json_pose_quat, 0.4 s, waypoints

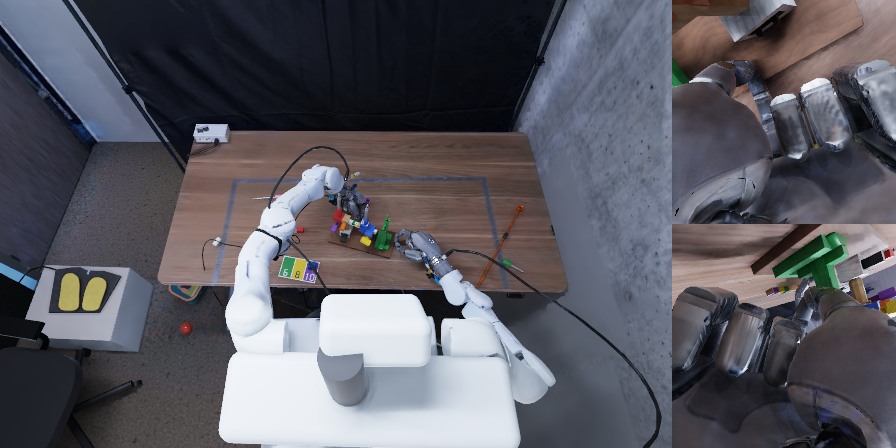R 448 -143 66, 28 76 -59, -96 22 -18, 0, tips -41 -165 229, -43 -168 233, -25 -147 137, -3 -149 133, 15 -155 126. L 544 -24 24, -67 0 -74, 73 -16 -66, 0, tips -60 166 218, -65 171 223, -35 153 129, -16 156 127, 5 164 120. Camera -160 41 1321, 48 2 -88, -1 -100 -2
{"right": {"position": [0.448, -0.143, 0.066], "rotation": [0.398, -0.586, 0.671, 0.217], "gripper": 0.000, "thumb": [-0.041, -0.165, 0.229], "index": [-0.043, -0.168, 0.233], "middle": [-0.025, -0.147, 0.137], "ring": [-0.003, -0.149, 0.133], "little": [0.015, -0.155, 0.126]}, "left": {"position": [0.544, -0.024, 0.024], "rotation": [0.233, -0.710, -0.606, 0.272], "gripper": 0.000, "thumb": [-0.060, 0.166, 0.218], "index": [-0.065, 0.171, 0.223], "middle": [-0.035, 0.153, 0.129], "ring": [-0.016, 0.156, 0.127], "little": [0.005, 0.164, 0.120]}}

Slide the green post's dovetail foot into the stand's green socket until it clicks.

{"right": {"position": [0.444, -0.173, 0.078], "rotation": [0.366, -0.688, 0.614, 0.129]}, "left": {"position": [0.541, -0.023, 0.022], "rotation": [0.237, -0.711, -0.604, 0.273]}}
